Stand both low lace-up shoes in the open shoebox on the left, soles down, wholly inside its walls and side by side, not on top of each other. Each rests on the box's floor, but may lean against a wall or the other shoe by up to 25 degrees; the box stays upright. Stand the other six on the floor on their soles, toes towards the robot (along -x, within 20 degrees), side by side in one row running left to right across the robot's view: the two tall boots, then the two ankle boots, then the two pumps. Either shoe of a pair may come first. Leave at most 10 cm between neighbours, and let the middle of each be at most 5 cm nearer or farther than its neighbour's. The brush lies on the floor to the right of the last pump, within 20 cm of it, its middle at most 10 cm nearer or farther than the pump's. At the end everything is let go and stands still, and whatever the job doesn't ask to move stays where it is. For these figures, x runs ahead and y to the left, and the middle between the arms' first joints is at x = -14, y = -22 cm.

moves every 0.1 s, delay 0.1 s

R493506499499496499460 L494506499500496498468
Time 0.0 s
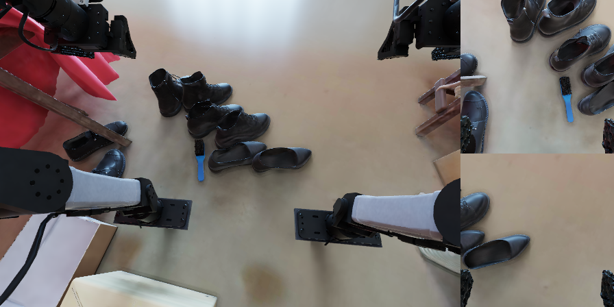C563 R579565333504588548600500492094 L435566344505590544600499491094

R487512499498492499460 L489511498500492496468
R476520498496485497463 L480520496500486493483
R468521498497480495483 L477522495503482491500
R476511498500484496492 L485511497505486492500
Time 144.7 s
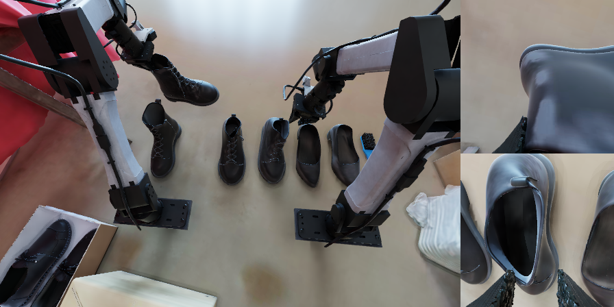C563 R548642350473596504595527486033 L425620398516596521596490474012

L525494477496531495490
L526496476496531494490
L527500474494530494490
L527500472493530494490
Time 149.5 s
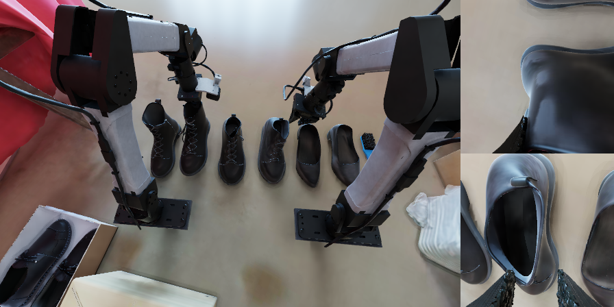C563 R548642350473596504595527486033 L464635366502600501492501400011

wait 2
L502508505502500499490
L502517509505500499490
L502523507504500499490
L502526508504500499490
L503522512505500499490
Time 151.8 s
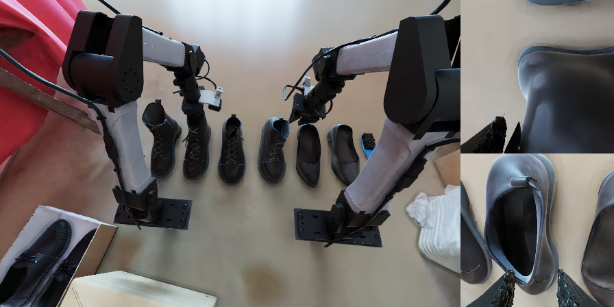C563 R548642350473596504595527486033 L464647365502600501492501400045

L500459502
L501441505504500498500
L501426509506500498500
L501419508507500498500
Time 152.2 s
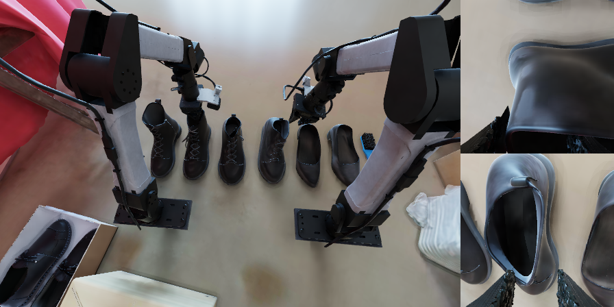C563 R548642350473596504595527486033 L464641363500600498492498400045

L501427504505500498500
L499438499
L499458497
L500471497
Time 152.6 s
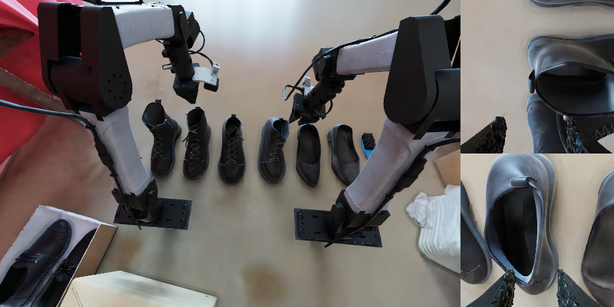C563 R548642350473596504595527486033 L464624365501600501492501400045

L500478498
L501479502504500498500
L502479505505500498500
L502479506506500497500
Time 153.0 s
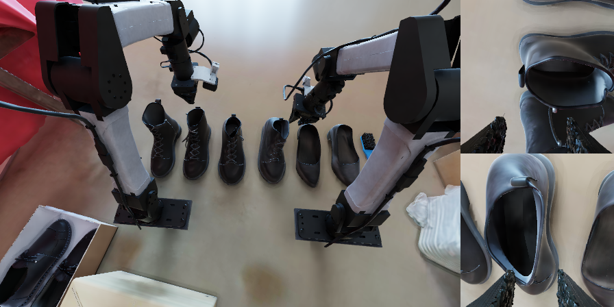C563 R548642350473596504595527486033 L463622363500600498492498400045

L502481507506500497500
L502486505504500498500
L501493503
hold
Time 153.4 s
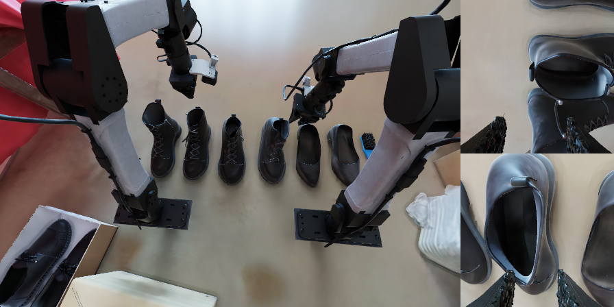C563 R548642350473596504595527486033 L464617365502600503492503400045

L499503499
L499503500
L500503500
L500503500
L500503500
L499503500
L500503500
L500503500
L500503500
L500503500
L500503500
L500503500
L500503500
L500502500
L500502500
L500502500
L499502500
L500502500
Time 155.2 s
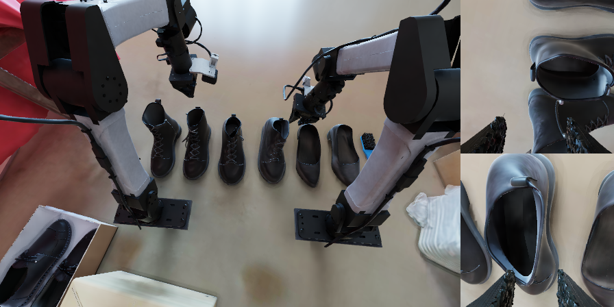C563 R548642350473596504595527486033 L464617365502600503492503400045

hold
hold
hold
hold
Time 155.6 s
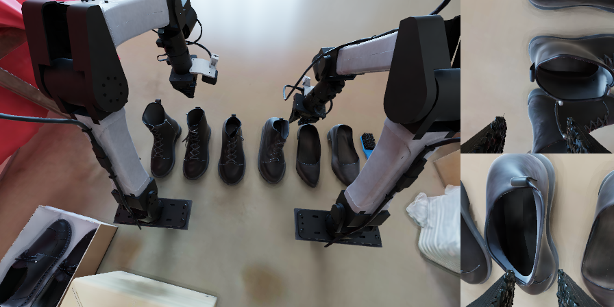C563 R548642350473596504595527486033 L464617365502600503492503400045

hold
hold
hold
hold
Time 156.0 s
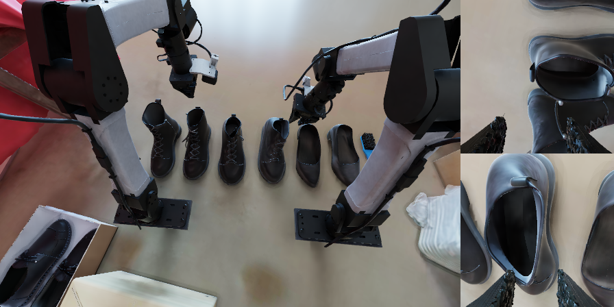C563 R548642350473596504595527486033 L464617365502600502492503400045

done
